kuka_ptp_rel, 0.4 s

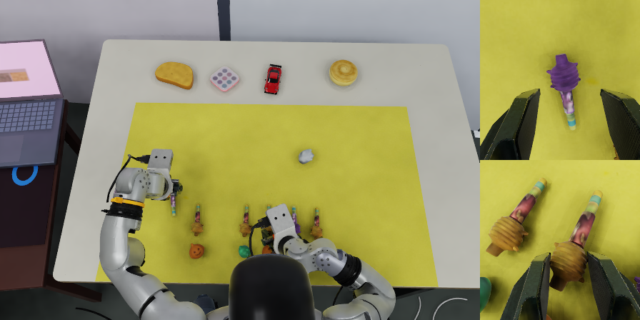R joints -31 -39 35 -35 97 49 -68, 248 -38 21, 58 32 -75, 39 -92 -9, 29. L joints -74 58 -40 32 -100 82 27, 346 211 61, 31 -9 -95, -10 -99 6, 45. Camera -10 42 972, 43 -1 -90, -2 -100 0

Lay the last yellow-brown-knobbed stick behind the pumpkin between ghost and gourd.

R: PTP_REL {A1 0.37, A2 0.36, A3 -0.13, A4 0.24, A5 -0.71, A6 0.28, A7 0.43}
R: GRIP(0.1)
L: GRIP(46.1)
